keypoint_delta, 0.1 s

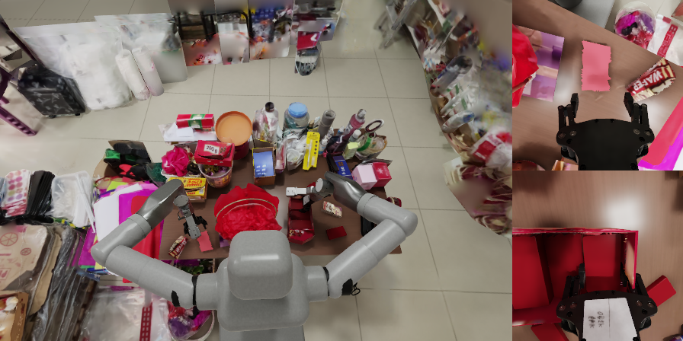R 220 1268 520, -30 95 7, 7 -5 100, 50. L -287 1241 385, 13 95 -29, -90 -1 -44, 69. Camera 1334, -1 87 49, 100 1 0

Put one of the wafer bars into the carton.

R500500500499500487501499514 L499500500497500498505500502
